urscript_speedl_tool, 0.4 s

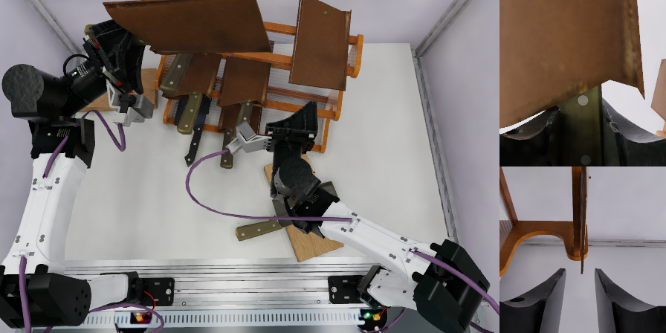R 130 590 319, 10 -3 99, -1 -100 -2, 30. L -182 436 390, 83 -19 53, 19 98 5, 31. Camera 885, 1 95 31, 100 -1 0

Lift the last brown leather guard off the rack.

speedl(in_tool([-0.002, 0.000, 0.026, 0.00, -0.02, -0.01]), a=5) # right
rq_move(173) # right
speedl(in_tool([-0.001, 0.002, 0.004, 0.00, 0.01, 0.00]), a=5) # left
rq_move(255) # left
